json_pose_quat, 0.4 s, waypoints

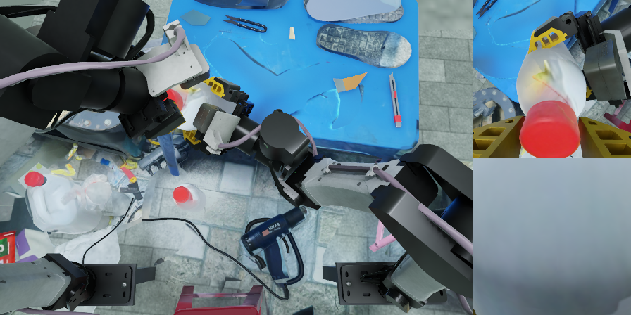R 317 67 669, 55 83 -4, 73 -46 51, 73. L 277 97 772, 30 -32 -90, -87 -48 -12, 43. Camera 52 -13 1223, 29 1 -96, -1 -100 -2
{"right": {"position": [0.317, 0.067, 0.669], "rotation": [0.155, -0.522, -0.496, -0.676], "gripper": 0.073}, "left": {"position": [0.277, 0.097, 0.772], "rotation": [0.060, 0.832, -0.508, 0.215], "gripper": 0.043}}

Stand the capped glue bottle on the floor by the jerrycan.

{"right": {"position": [0.319, 0.064, 0.660], "rotation": [0.144, -0.533, -0.497, -0.670], "gripper": 0.094}, "left": {"position": [0.277, 0.097, 0.773], "rotation": [0.060, 0.832, -0.507, 0.216], "gripper": 0.031}}
